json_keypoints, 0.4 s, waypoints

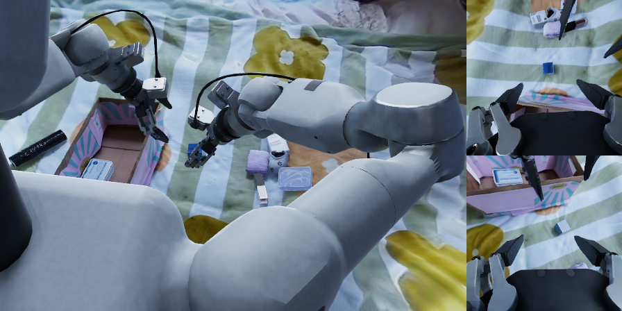R 580 -35 123, 26 49 -83, 94 -33 10, 100. L 642 45 132, 15 -46 -87, -99 -15 -9, 100. Camera -184 -224 1006, 65 9 -75, 14 -99 1
{"right": {"points": [548.2, -93.4, 223.6, 523.5, -15.1, 117.5, 635.7, -55.1, 129.4]}, "left": {"points": [624.7, 100.8, 236.5, 583.2, 36.4, 126.3, 701.6, 54.0, 137.0]}}

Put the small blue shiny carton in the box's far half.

{"right": {"points": [554.3, -122.1, 228.5, 531.0, -44.2, 121.8, 642.8, -86.3, 134.2]}, "left": {"points": [629.0, 75.7, 217.7, 587.5, 11.4, 107.5, 706.1, 29.4, 118.0]}}
